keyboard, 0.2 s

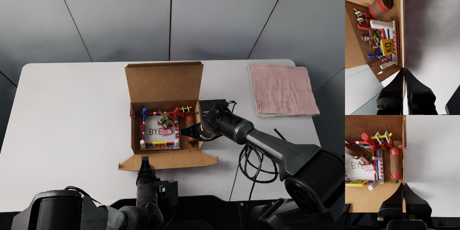R 130 761 266, -1 99 14, 100 0 7, 2. L -57 797 158, -7 71 70, 5 70 -71, 3. Camera 859, 3 91 41, 100 -3 0

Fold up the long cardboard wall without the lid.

R> x2 L> r8 w11 k7 x3
